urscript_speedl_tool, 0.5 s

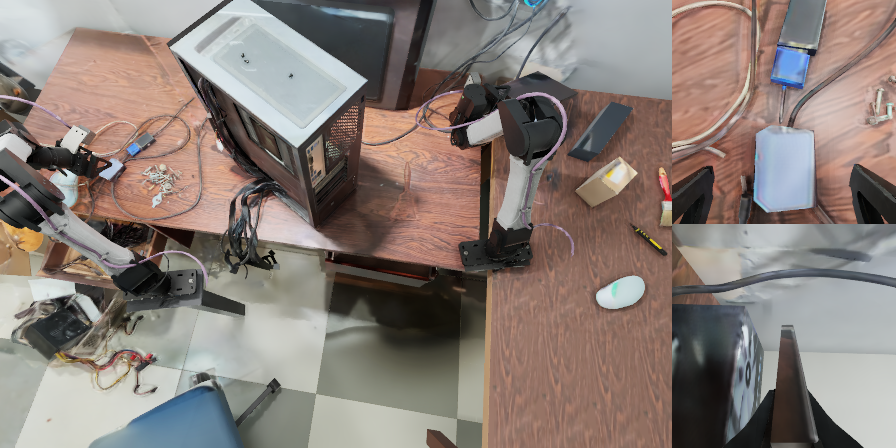R 495 818 698, 83 2 56, 0 -100 3, 10. L -735 885 517, 26 84 47, 87 1 -49, 76. Camera 959, -1 95 32, 100 1 0

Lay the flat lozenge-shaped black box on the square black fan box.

speedl(in_tool([-0.001, -0.001, 0.000, 0.00, 0.00, 0.00]), a=5) # right
rq_move(243) # right
speedl(in_tool([0.001, -0.001, 0.000, 0.00, 0.00, -0.01]), a=5) # left
rq_move(39) # left
